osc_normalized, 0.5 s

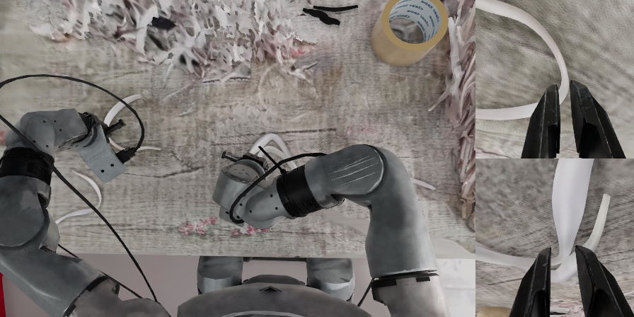R 231 26 19, 31 -14 -94, 37 93 -1, 18. L 292 326 15, 15 10 -98, -51 86 1, 7. Camera 155 -3 704, 13 9 -99, 1 -100 -9

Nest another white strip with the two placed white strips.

[0.010, 0.006, 0.099, -0.001, 0.002, -0.001, 0.57, -0.002, 0.000, 0.116, 0.003, 0.003, -0.001, 1.00]
